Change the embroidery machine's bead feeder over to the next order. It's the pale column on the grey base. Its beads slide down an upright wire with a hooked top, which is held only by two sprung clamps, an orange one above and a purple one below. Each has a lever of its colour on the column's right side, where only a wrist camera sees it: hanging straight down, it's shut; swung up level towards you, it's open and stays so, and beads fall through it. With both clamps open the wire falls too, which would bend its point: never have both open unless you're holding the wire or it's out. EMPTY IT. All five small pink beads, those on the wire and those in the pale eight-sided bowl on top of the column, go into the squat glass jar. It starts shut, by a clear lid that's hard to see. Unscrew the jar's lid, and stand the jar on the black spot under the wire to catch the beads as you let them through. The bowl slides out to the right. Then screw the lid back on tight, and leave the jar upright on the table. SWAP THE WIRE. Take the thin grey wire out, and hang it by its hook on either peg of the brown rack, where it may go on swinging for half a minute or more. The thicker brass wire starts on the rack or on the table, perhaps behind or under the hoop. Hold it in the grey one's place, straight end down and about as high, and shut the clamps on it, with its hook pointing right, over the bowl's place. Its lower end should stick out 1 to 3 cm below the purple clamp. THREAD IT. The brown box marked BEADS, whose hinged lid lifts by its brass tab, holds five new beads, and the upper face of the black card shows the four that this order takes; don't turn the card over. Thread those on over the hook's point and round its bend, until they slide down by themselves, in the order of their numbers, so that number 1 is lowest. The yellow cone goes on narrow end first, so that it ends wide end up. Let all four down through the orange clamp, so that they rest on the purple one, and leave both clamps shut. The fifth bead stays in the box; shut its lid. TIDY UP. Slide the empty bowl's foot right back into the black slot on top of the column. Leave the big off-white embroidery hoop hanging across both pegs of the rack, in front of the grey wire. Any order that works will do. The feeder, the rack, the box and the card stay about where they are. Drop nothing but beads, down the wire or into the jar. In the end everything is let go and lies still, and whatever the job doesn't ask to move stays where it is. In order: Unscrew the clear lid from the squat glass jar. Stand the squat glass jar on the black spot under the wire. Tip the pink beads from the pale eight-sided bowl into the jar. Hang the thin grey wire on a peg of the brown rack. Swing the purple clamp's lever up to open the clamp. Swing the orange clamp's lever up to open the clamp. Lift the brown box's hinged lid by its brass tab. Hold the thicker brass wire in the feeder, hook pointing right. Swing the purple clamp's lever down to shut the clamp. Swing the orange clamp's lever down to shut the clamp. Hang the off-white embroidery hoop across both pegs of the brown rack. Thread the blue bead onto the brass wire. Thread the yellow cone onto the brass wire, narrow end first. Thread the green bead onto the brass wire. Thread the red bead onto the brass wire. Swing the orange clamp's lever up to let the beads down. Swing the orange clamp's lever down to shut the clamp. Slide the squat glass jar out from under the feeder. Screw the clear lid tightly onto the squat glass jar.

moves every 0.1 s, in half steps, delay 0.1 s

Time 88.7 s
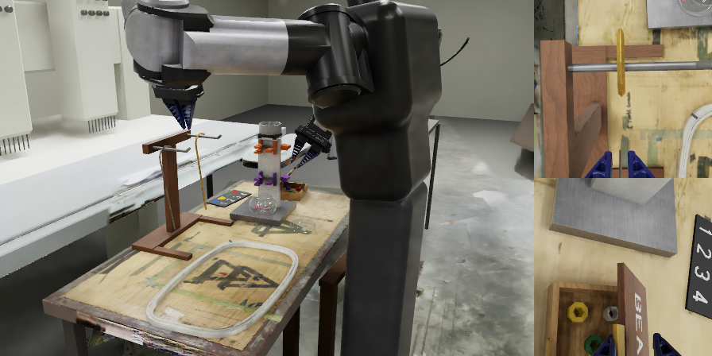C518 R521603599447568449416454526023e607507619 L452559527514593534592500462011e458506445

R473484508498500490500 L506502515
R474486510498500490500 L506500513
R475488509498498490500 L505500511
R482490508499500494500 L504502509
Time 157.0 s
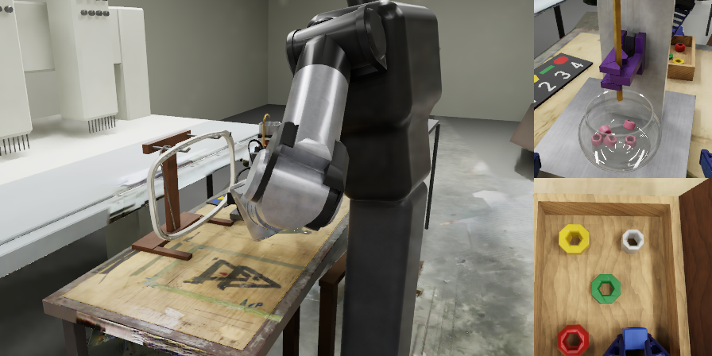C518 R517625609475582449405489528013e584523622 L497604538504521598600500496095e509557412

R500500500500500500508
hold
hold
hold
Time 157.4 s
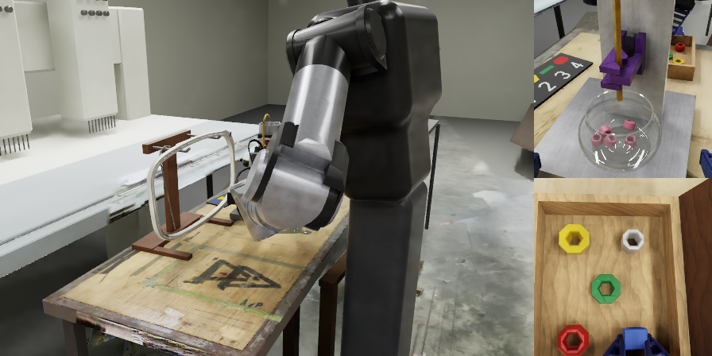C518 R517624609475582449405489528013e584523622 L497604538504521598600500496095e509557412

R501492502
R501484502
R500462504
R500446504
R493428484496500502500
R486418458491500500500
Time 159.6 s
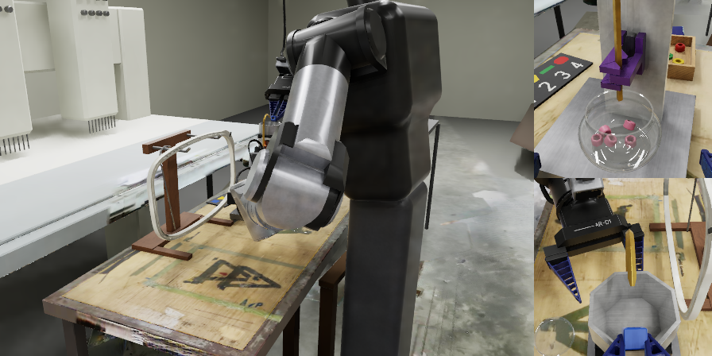C518 R504561571468548418407500537013e590504623 L497604538504521598600500496095e509557412

R495496483
R497496484496500500500
R497498488
R499498494
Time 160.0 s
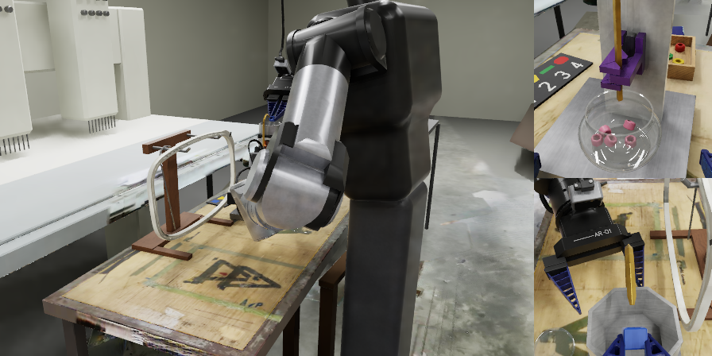C518 R503561569467546417407500537013e589505623 L497604538504521598600500496095e509557412

hold
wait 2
R500496496
R497494493498498501500
R492492488498496501500
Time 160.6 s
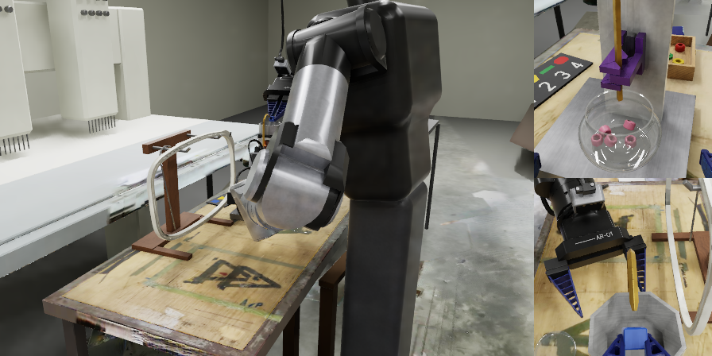C518 R503561568468545417407501537013e589505623 L497604538504521598600500496095e509557412

R491488484
R494490485
R494490487
R495490485
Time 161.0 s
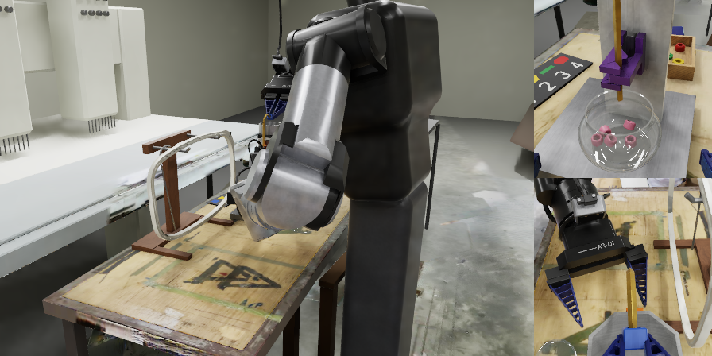C518 R502559565469545416407501535013e587506623 L497604538504521598600500496095e509557412

R493488484
R494488485506498499500
R494490485514498496500
R494492487519498494500
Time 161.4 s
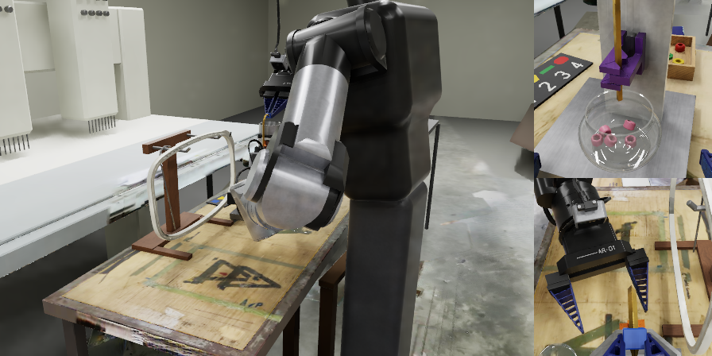C518 R501558562470548418406501535013e586504623 L497604538504521598600500496095e509557412

R499492492525498493500
R499494494527498492500
R498494495527500492500
R497494493527498492500
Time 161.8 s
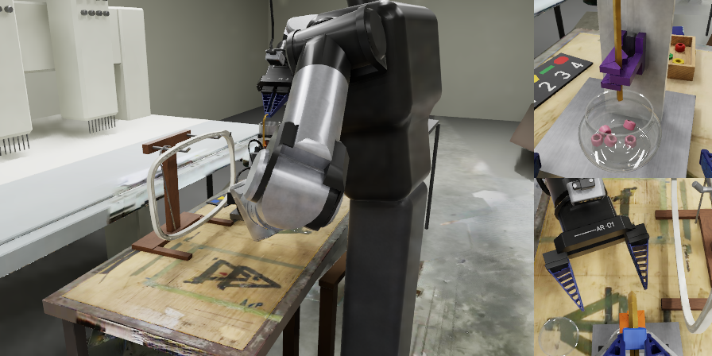C518 R500557561473564428407501536013e583499623 L497604538504521598600500496095e509557412

R498494490527498492500
R496494491525498491500
R499494492525498491500
R498496495527498492500
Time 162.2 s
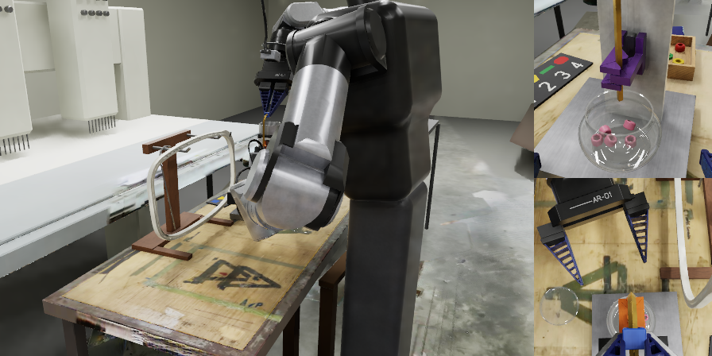C518 R500557560479578441407502536013e576495622 L497604538504521598600500496095e509557412

R497496493527496492500
R497496493526498490500
R497496493526498490500
R496498495527498492500
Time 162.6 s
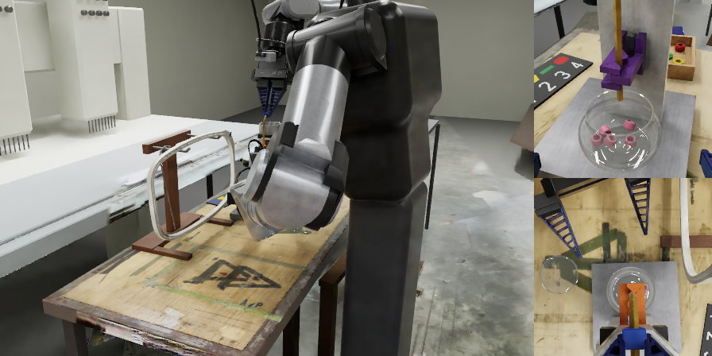C518 R500557559485589457407502536013e566490619 L497604538504521598600500496095e509557412

R496498495527500492500
R496498495526500490500
R496498495526498490500
R496500495526498490500e447458454
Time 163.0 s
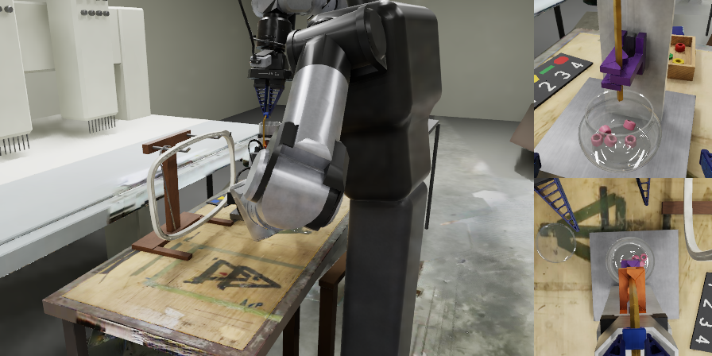C518 R499557558492597475407502536013e555485613 L497604538504521598600500496095e509557412

R496500495529500491500e450454448
R496500495521500493500
R494502492514498496500
R496502495506500499500
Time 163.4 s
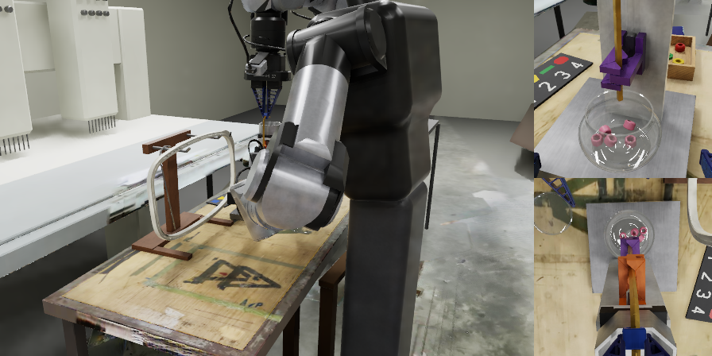C518 R499558557498600492406501535013e546479605 L497604538504521598600500496095e509557412

hold
hold
hold
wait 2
R498498501500500500514
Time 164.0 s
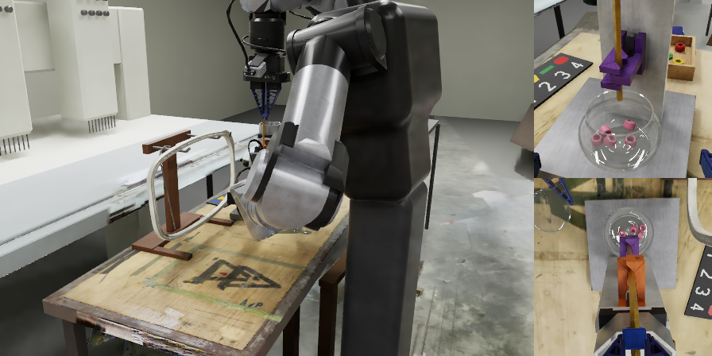C518 R499558557498600493406501535013e544479603 L497604538504521598600500496095e509557412

R498498501500500500512
R500498500500500500507
hold
hold
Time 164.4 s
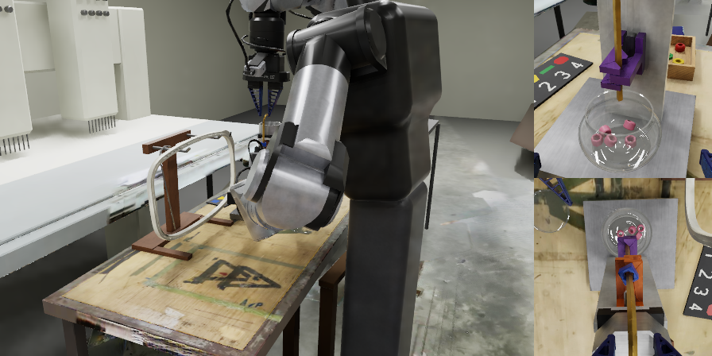C518 R498558557498600493406500535024e544479603 L497604538504521598600500496095e509557412

hold
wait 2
R502492504
R503484507
R502474514491500504500
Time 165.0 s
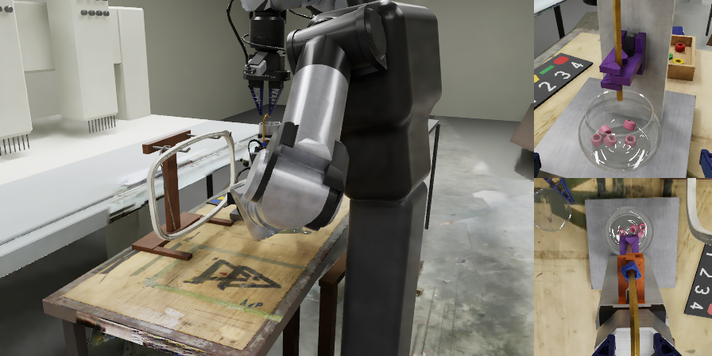C518 R499557557498600493406501535024e546479604 L497604538504521598600500496095e509557412

R504472520479500507500
R509476525472500510500
R512480527470500511500e585512548
R519502544485492506500
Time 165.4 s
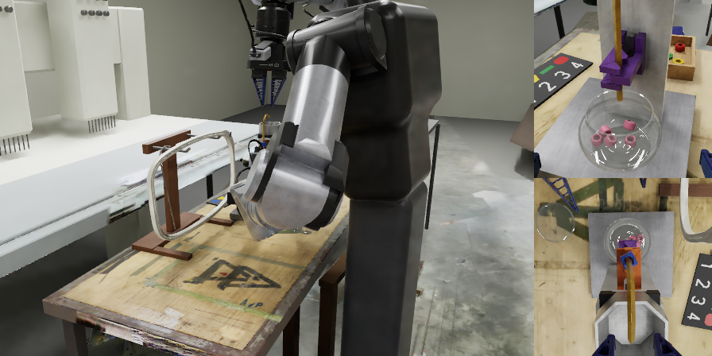C518 R500551561493597478406501534024e556480611 L497604538504521598600500496095e509557412

R524524559502484504500
R521526548506484499500
R521532543508484499500
R523542547513480501500
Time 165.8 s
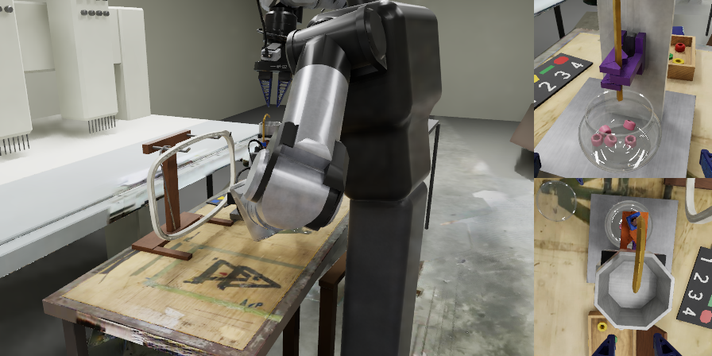C518 R504554571493597477403498524024e566482616 L497604538504521598600500496095e509557412

R527546545513482499500e524500505
R525550537511480500500e519498503
R525556537513478501500
R526556530513480499500
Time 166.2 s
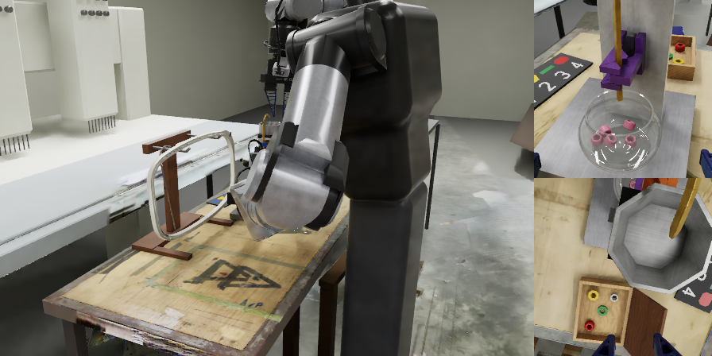C518 R509563580495599485400496509024e570483617 L497604538504521598600500496095e509557412

R523562523511480500500
R522566519512480501500
R526570515513480499500
R525570513513478499500
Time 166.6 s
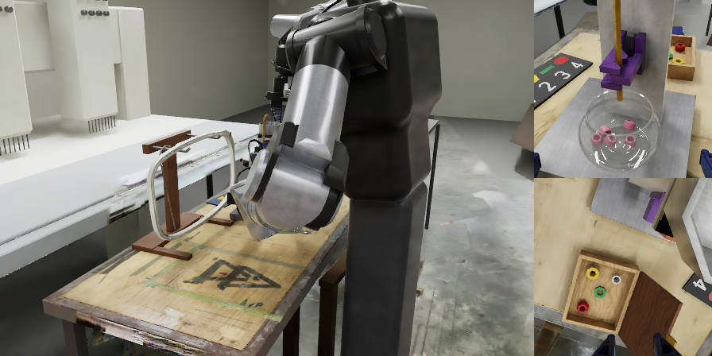C518 R513576585495600494400495494024e571486619 L497604538504521598600500496095e509557412

R522572510513478499500
R522570510513478499500
R521570508510478498500
R521572508510478498500
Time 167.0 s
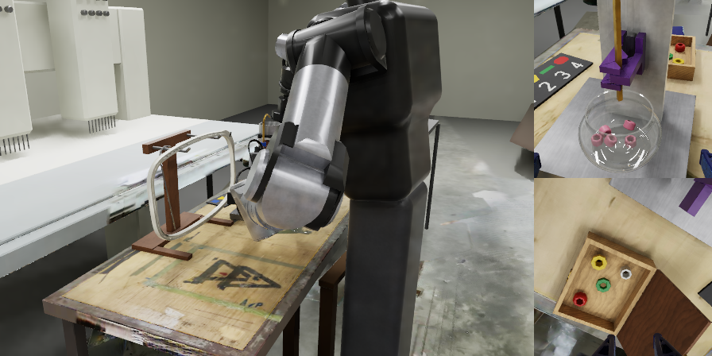C518 R516590589495600503403496478024e568491620 L497604538504521598600500496095e509557412

R521570508513480499500
R516542502506490499500
R513534501504490498500
R508538508506488499500e498538505
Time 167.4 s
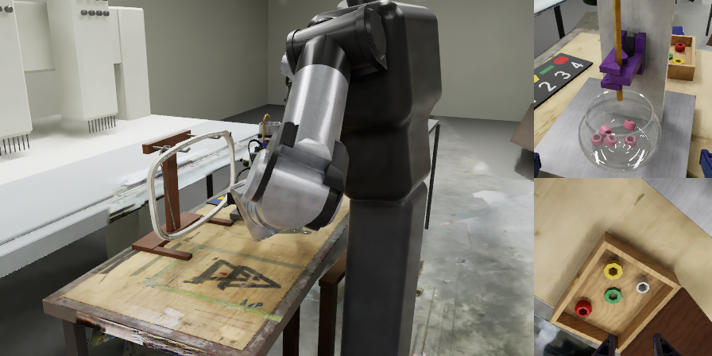C518 R519601590494599509406497466024e566497620 L497604538504521598600500496095e509557412

R514542502505488498500e498544505
R510534502504490500500
R506526504504492500500
R509522500504494498500
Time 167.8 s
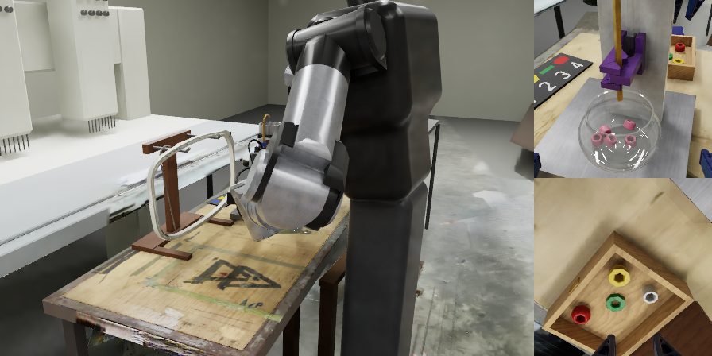C518 R520607592493599513409499459024e565503621 L497604538504521598600500496095e509557412

R507518501504494498500
R505516502
R505516502502496499500e505524502
R503516503503494501500e506526504
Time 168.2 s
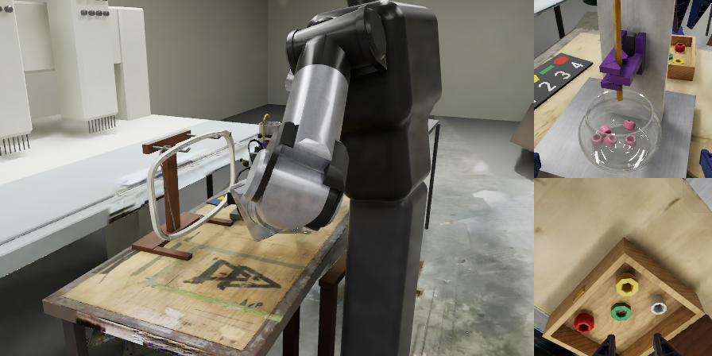C518 R521611592493599515410500456024e564505621 L497604538504521598600500496095e509557412

R503514501
R502508499
R502504499
hold
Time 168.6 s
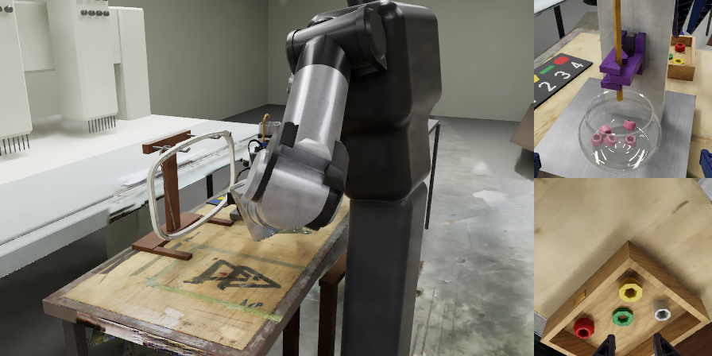C518 R522613593492598516411500454024e565508621 L497604538504521598600500496095e509557412

hold
R500514500
R501526502501498497500
R501534502
R499532503
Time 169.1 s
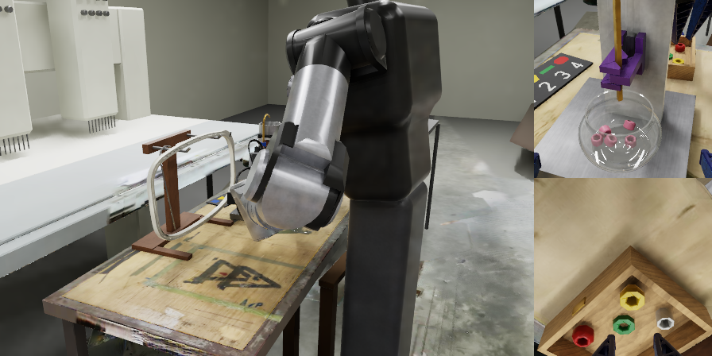C518 R522616593492598516411501454024e565510621 L497604538504521598600500496095e509557412

R502528504e506530499
R501516502e509524500
R500514500
R497514499
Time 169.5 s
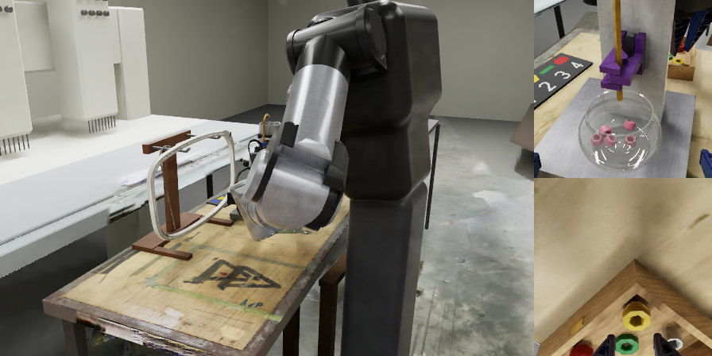C518 R522620594493598516411501454024e565515621 L497604538504521598600500496095e509557412

R500516500
R500516500
R500516500
R501512497
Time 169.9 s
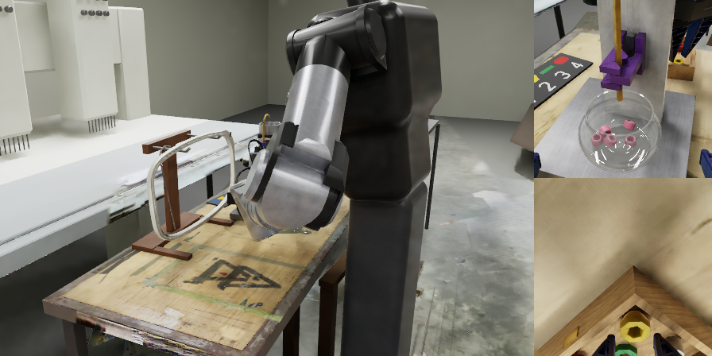C518 R521623594493598516412501453024e564516621 L497604538504521598600500496095e509557412

R502508499
R500508500
R502506499
R501504497e506510499
